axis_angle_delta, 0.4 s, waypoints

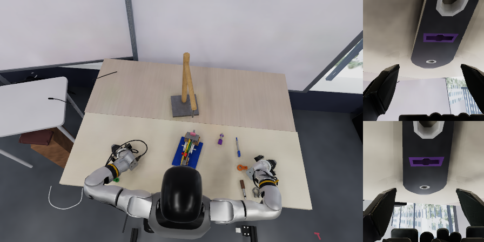R 260 -426 20, 35 -54 -76, 85 53 2, 79. L 275 326 23, 43 49 -76, -76 65 -2, 79. Camera -91 8 1041, 49 1 -87, 7 -100 2

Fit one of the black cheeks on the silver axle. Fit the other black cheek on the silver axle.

right position: 0.0 -0.5 -1.1; rotation: -0.10 0.61 0.78 0.6; gripper: 7.6
left position: 0.1 0.5 -1.2; rotation: 0.00 0.88 -0.48 0.7; gripper: 7.6
